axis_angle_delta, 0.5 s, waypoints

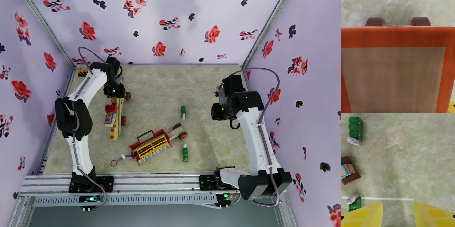R 247 -280 230, 32 2 -95, 7 -100 0, 31. L 427 207 105, 11 -4 -99, -6 -100 4, 31. Camera -121 -44 912, 48 -3 -88, -2 -100 2

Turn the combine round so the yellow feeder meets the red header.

right position: 0.0 0.0 0.0; rotation: -0.45 -0.32 0.83 0.1; gripper: 3.1
left position: 1.8 -1.1 1.1; rotation: 0.07 0.01 1.00 25.8; gripper: 0.0
